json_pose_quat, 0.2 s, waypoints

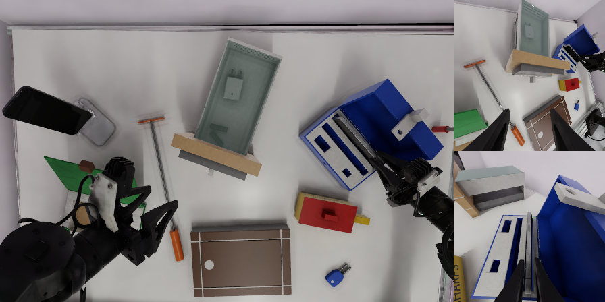R 477 -310 78, 65 59 -48, 68 -73 2, 18. L 422 134 209, 36 -51 -78, -29 -86 43, 59. Camera 537 8 599, -8 2 -100, 0 -100 -2
{"right": {"position": [0.477, -0.310, 0.078], "rotation": [0.181, -0.798, -0.318, -0.479], "gripper": 0.018}, "left": {"position": [0.422, 0.134, 0.209], "rotation": [0.250, 0.938, -0.097, 0.219], "gripper": 0.059}}

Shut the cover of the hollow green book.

{"right": {"position": [0.467, -0.317, 0.089], "rotation": [0.179, -0.808, -0.310, -0.468], "gripper": 0.017}, "left": {"position": [0.425, 0.217, 0.210], "rotation": [0.130, 0.966, -0.120, 0.188], "gripper": 0.053}}
